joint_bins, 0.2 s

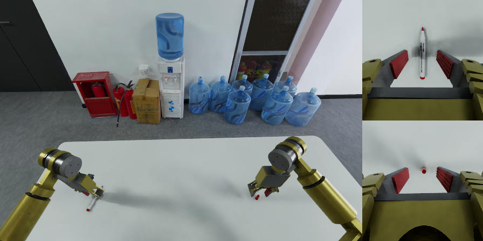R joints -79 83 -123 106 13 -110 -143, 405 -358 52, 1 1 -100, -1 -100 -1, 58. L joints -94 -88 111 -108 -3 105 -8, 412 398 28, 10 -2 -99, -23 -97 0, 59. Torso joints 322. Base. Camera 60 1 827, 73 -1 -68, 0 -100 0

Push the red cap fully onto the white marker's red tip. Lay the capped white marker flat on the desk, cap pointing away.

128 128 128 127 128 129 128 185 128 128 128 128 128 127 128 184 128 128 128 128
